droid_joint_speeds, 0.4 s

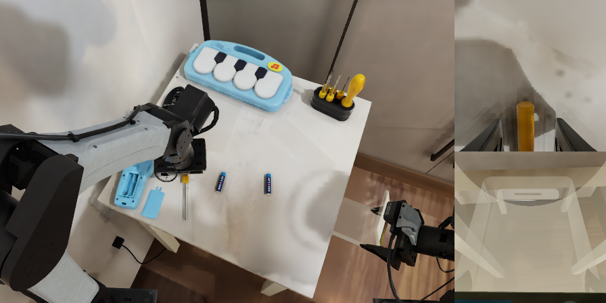R joints -23 107 13 4 -53 -90, 183 -241 -41, 31 74 -60, 92 -39 0, 83. L joints -28 102 57 -36 -5 -33, 297 173 18, 18 1 -98, 9 -100 0, 38. Camera 7 58 709, 43 3 -90, 4 -100 -2

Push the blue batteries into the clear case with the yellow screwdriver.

[0.04, 0.00, 0.02, 0.00, 0.00, 0.02, 0.22, 0.00, 0.01, -0.01, -0.04, 0.00, 0.00, 0.62]
